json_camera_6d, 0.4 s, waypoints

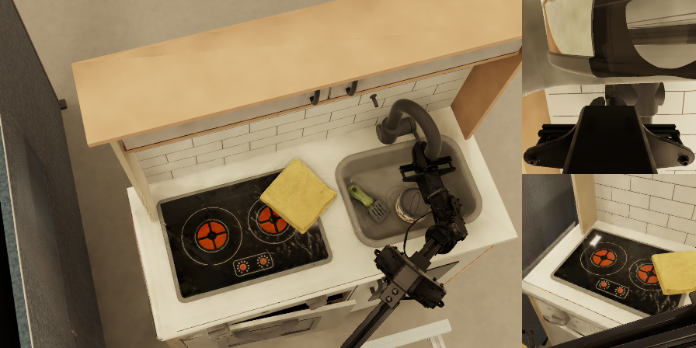R 293 -44 1198, -23 -86 45, -97 20 -12, 8. Camera 1123, 0 -36 -93
{"arm": {"position": [0.293, -0.044, 1.198], "rotation": [-0.018, 0.463, 0.886, -0.972, 0.199, -0.124], "gripper": 0.008}}

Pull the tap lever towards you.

{"arm": {"position": [0.278, -0.082, 1.177], "rotation": [-0.012, 0.363, 0.932, -0.963, 0.246, -0.109], "gripper": 0.000}}
